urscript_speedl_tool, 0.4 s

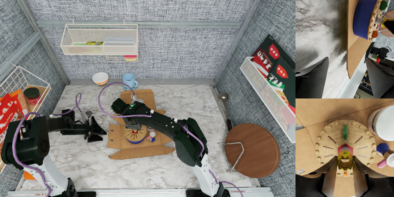R -60 709 404, 7 86 50, 99 1 -15, 27. L -244 750 370, 83 49 27, 49 -87 7, 69. Camera 806, 1 76 65, 100 -1 0

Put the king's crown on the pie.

speedl(in_tool([-0.011, -0.001, 0.019, 0.00, 0.00, 0.00]), a=5) # right
rq_move(255) # right
speedl(in_tool([0.000, 0.000, 0.000, 0.00, 0.00, 0.00]), a=5) # left
rq_move(48) # left
